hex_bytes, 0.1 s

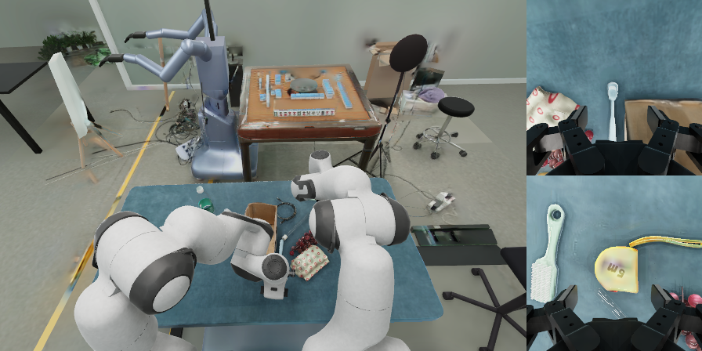R 234 999 752, 11 99 0, 9 -1 -100, 85. L 24 1013 441, 4 93 36, -99 0 12, 68. Camera 1086, -2 72 69, 100 3 0

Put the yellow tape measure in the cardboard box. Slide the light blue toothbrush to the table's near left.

80E8038598008008000008077F984780080E7FC333
